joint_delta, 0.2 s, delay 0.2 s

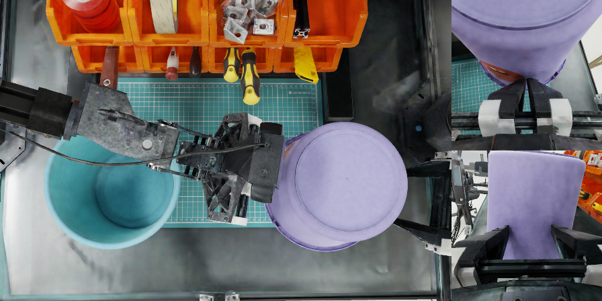R joints 90 -8 67 -82 93 141, -144 -265 188, 13 99 -4, 98 -13 13, 61. L joints -13 14 5 8 27 -10, -117 -76 176, -12 -69 -71, -99 16 1, 0. Camera -181 4 782, 18 -3 -98, -1 -100 2

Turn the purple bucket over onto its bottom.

R493459477493524441499 L500455505525437477500
